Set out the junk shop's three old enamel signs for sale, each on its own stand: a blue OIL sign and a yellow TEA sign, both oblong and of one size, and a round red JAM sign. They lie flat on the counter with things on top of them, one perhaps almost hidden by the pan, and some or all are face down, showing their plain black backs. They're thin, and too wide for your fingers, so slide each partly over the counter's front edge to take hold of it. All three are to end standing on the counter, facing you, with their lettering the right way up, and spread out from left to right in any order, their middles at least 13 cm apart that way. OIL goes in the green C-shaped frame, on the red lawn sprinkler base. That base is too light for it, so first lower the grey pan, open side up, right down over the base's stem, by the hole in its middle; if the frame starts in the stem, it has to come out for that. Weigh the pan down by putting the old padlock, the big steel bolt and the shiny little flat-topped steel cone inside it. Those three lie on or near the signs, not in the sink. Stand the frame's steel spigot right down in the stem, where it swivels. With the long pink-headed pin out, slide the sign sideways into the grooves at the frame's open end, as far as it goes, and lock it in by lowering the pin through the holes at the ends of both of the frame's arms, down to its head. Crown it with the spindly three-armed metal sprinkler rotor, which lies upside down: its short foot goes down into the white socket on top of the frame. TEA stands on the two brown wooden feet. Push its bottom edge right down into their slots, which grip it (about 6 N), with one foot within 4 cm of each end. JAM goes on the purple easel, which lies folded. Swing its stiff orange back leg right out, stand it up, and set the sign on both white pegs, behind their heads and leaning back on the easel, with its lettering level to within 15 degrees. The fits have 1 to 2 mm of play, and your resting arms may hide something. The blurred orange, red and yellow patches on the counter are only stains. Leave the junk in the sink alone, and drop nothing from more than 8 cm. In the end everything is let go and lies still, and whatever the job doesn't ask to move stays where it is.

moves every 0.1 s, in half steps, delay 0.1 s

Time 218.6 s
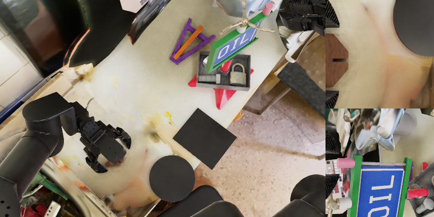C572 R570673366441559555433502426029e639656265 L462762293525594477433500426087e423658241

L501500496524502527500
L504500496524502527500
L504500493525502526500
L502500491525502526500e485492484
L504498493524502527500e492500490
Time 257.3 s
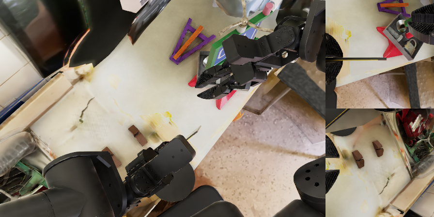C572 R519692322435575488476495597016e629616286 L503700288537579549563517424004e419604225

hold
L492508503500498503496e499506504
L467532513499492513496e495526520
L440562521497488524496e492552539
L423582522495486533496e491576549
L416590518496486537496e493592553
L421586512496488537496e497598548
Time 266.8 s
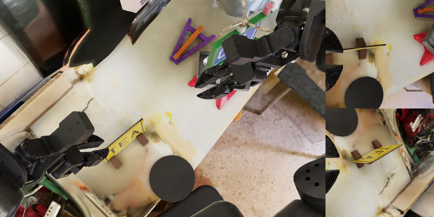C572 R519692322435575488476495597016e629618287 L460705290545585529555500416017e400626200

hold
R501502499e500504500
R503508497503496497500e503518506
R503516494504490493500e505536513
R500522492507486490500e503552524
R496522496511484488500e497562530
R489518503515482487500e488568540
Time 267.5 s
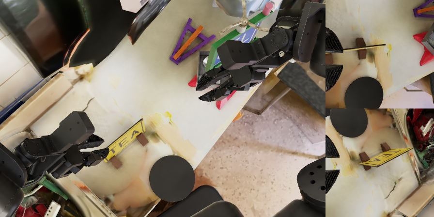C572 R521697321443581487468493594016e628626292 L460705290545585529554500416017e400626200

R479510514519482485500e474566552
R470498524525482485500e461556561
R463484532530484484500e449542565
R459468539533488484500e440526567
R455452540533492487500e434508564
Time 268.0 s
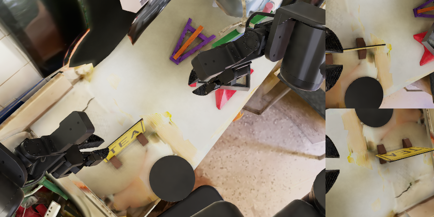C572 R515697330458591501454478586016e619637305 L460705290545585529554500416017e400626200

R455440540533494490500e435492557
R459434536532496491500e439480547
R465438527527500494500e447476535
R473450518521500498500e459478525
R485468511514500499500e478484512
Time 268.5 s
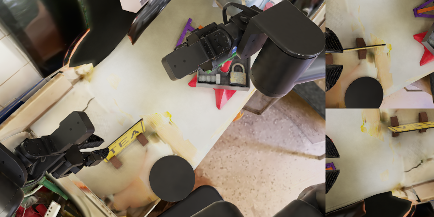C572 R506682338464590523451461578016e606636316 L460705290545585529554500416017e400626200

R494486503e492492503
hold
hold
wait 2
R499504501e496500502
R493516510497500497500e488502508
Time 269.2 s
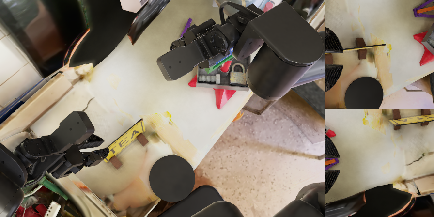C572 R505681339464590525451459577016e603634318 L460705290545585529554500416017e400626200

R486532525495502493500e474506514
R484552539492504488500e459510522
R481572548492504482500e449516527
R486594557493506478500e439520529
R490616561494506473500e430526526
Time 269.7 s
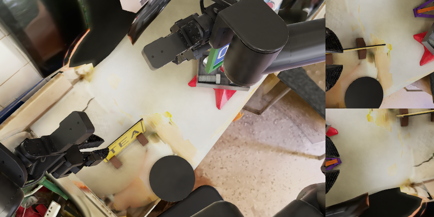C572 R501694349475594523449467580016e593637322 L460705290545585529554500416017e400626200

R503632565498506466500e423532525
R516642566501504460500e416536521
R530646565505502456500e414540517
R544642567509500451500e413546510
R553632564514496448500e414548503
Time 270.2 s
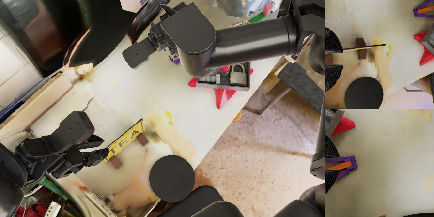C572 R505726367508596528442482580016e573646326 L460705290545585529554500416017e400626200

R558614564519494447500e415550496
R558590561523490448500e420548490
R553568561523488451500e427546485
R545546557523486454500e434544481
R534524555525486458500e442540480
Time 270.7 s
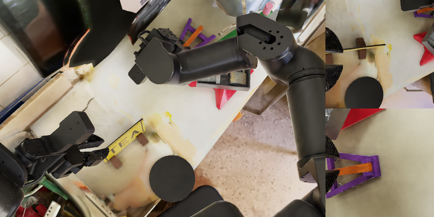C572 R516746383543576549430494571016e555657325 L460705290545585529554500416017e400626200

R522512544524488465500e451536480
R513502536520490472500e459530482
R507498525514490478500e472520486
R505498515509494487500e484512491
R503500506503498494500e494506497
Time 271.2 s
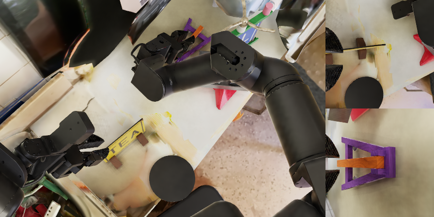C572 R519746391553556564423500563016e545663321 L460705290545585529554500416017e400626200

hold
hold
hold
hold
R509508508501500501513
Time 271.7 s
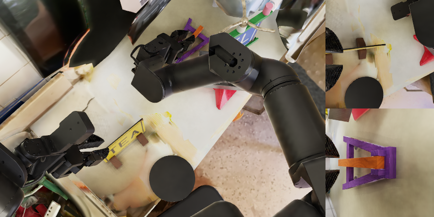C572 R519746392553556564423501563016e545664320 L460705290545585529554500416017e400626200

R513516515501500501513
R519520517500500503510
R515514511499500501505
R516512512
R512514516
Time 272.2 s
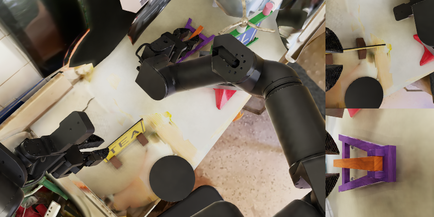C572 R522750395552557564422500563027e546666320 L460705290545585529554500416017e400626200

R518518519
R518518519
R512516514
R506508505500502500472
R500502500500500500472
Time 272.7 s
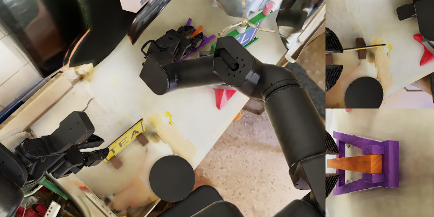C572 R526753399552556564423500563017e546668319 L460705290545585529554500416017e400626200

R499500499500500500479
R499500499500500500486
R500500500500500500486
R499500499500500500486
R482482478
R465464458
R451454453
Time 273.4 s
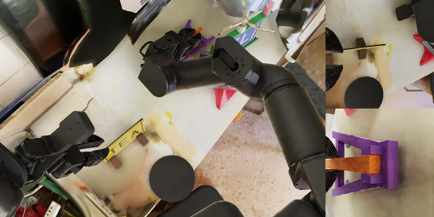C572 R522749393553557563423500564014e547665320 L460705290545585529554500416017e400626200

R454452453
R462464468492488503490
R468476485483480506490
R481478494481478507490
R475478491479478508490
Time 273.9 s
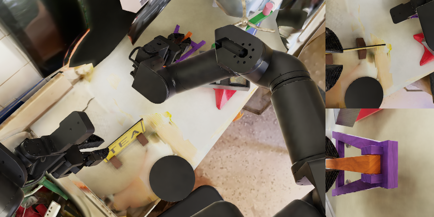C572 R514742386543565563415505553014e551656324 L460705290545585529554500416017e400626200

R475480488479478508490
R475478491481478509490
R477480490481478507490
R477478490481480507490
R484484497489488506490
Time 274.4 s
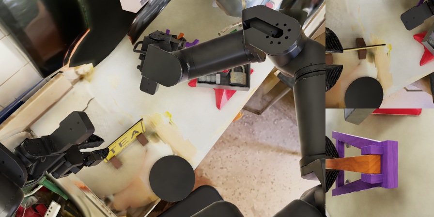C572 R508739384528578556407507536014e560648327 L460705290545585529554500416017e400626200

R494490503
hold
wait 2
R497500497499500499490e497498500
R495504490493498496490e496498499
R493508481486498495490e493498499
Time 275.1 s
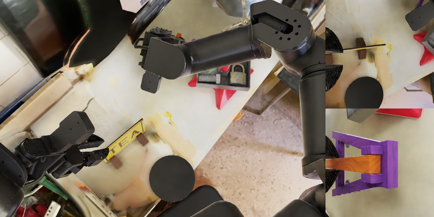C572 R508739382527579554406509534014e562647327 L460705290545585529554500416017e400626200

R490512472480496495490e492496500
R482512460474494496490e487496499
R476510449469492496490e484494499
R469506439463490496490e480494498
R461500430460488499490e477494498
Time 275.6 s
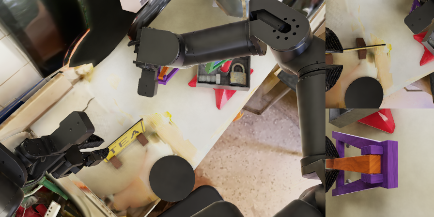C572 R504743370528590533405521524014e559646327 L460705290545585529554500416017e400626200

R452490422458484502490e477492498
R446478413455480505490e476492497
R439466410457478509490e476492497
R435454408455478514490e476492497
R432442409457474518490e476492497
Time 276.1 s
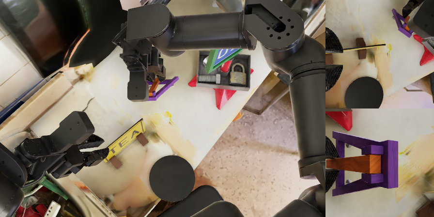C572 R490737345520598498402520497014e554644326 L460705290545585529554500416017e400626200

R431432416460474520490e477492495
R434424418462474525490e477492495
R438420428466474526490e480492495
R447420439470476527490e483494495
R452424446476478527490e484494497
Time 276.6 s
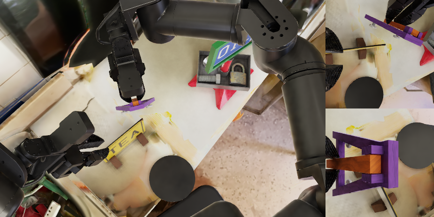C572 R474718324504594467405493471014e549642325 L460705290545585529554500416017e400626200

R461430457480480525490e487494496
R469440466484484521490e487496496
R478456480489488515490e489498498
R487474488495494509490e491498498
R494490495e496498499
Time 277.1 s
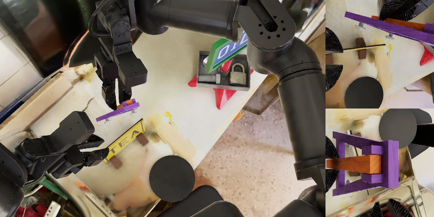C572 R468705316494589455412474461014e546641325 L460705290545585529554500416017e400626200

hold
hold
hold
hold
L494488516507504501514
L487474532513510504514
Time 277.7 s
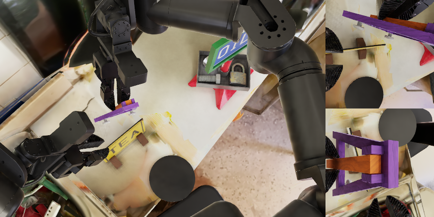C572 R467705316493589455412474461014e546641325 L460703292545584530552503415023e400625200

L481468539514512505511
L479468541514512505505
L488482525509508502500
L495494509
hold
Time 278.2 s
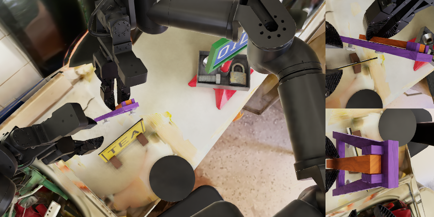C572 R467705316493589455412474461014e546641325 L457698298545583533546510412031e401624201

hold
hold
L515470516511508502500e501490501
L546412544531524507500e507472507
L558396547536528508500e510464509
L535438524520516505500e507478504
